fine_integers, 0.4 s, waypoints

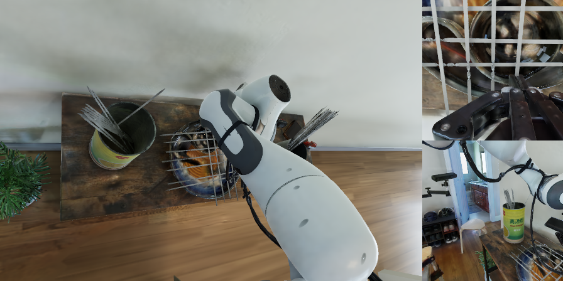R 669 -213 67, 4 0 -100, -6 100 0, 3. Camera 447 197 769, 20 -51 -84, -12 -86 49
66900,-21252,6702,-990,30964,-21,325

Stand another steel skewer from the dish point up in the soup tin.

65098,-17340,21423,-4055,29577,3141,15
